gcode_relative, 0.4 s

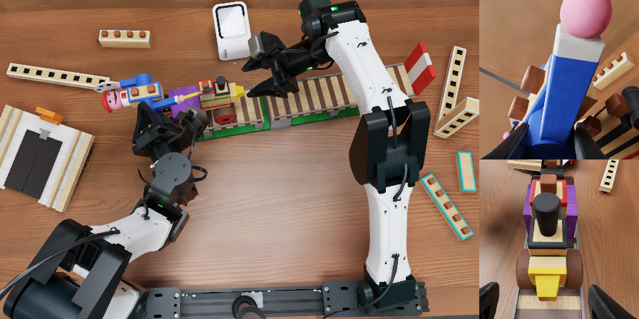R 432 -7 175, -14 85 -50, 99 15 -2, 56. L 360 192 201, 93 37 -4, 15 -48 -86, 29. Camera 22 33 910, 31 -2 -95, -3 -100 1

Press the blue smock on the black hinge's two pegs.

T1 G91 G1 X-0.5 Y0.1 Z-0.2 A0.0 B0.0 C0.0 S56.0
T2 G91 G1 X-0.6 Y0.3 Z-0.9 A0.0 B0.3 C0.7 S0.0
